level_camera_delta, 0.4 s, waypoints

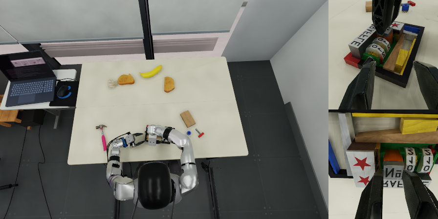R -60 1050 235, 3 99 14, -99 1 11, 21. L -140 1052 195, 91 27 32, 34 0 -94, 44. Camera 1104, 0 94 35, 100 0 0

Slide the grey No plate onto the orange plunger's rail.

R500500501500501500491 L500500500500500500501
